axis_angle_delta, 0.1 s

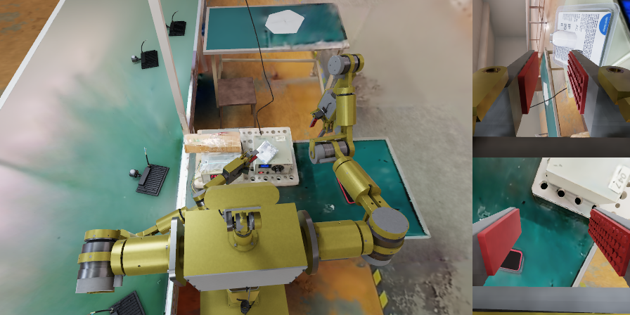R 527 -377 354, -7 18 -98, 94 34 0, 58. L 499 -102 231, 65 -72 -23, -17 16 -97, 25. Camera -192 18 1323, 53 -2 -85, -7 -100 -2

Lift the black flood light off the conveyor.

right position: 0.1 0.0 0.2; rotation: -0.08 -0.91 0.41 0.5; gripper: 5.8
left position: 1.2 5.0 2.5; rotation: -0.28 0.89 0.35 9.5; gripper: 2.7
